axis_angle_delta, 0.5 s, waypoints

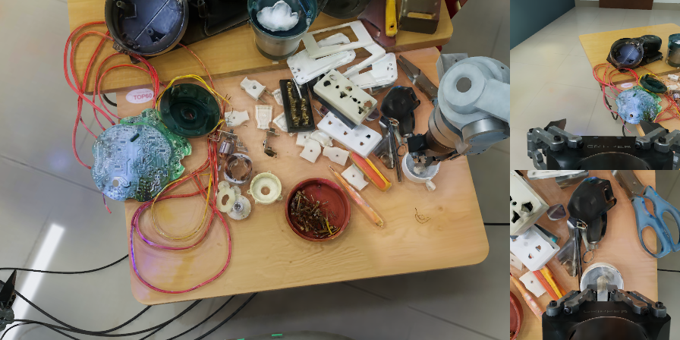R 410 -314 38, 0 0 -100, -7 -100 0, 13. L 300 347 249, 79 -18 -59, -25 -97 -4, 104. Camera 132 8 1073, 28 -4 -96, -14 -99 0

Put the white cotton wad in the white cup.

right position: 0.1 0.0 -1.1; rotation: -0.14 -0.26 0.96 0.4; gripper: 0.6
